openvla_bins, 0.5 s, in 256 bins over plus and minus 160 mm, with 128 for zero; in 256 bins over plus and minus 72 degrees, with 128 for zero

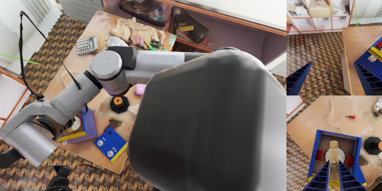R -323 106 676, -20 -6 98, 89 -43 15, 20. L -358 314 594, -74 -14 66, 42 -86 29, 103. Camera 889, 0 -32 -95

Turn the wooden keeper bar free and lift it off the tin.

131 119 132 128 128 128 0 128 128 128 128 128 128 255
